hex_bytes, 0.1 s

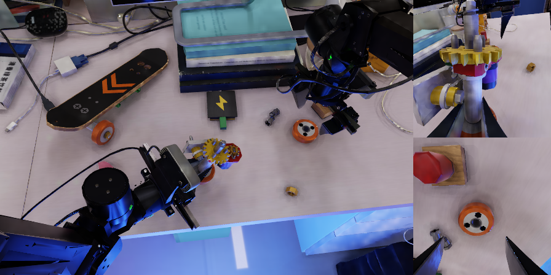R 213 542 352, 0 100 0, 46 0 -89, 68. L -7 529 240, 79 19 59, 56 19 -81, 18. Camera 605, 0 87 49, 100 0 0

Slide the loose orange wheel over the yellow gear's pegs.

8008008008008008003A1800800800800800800FFF
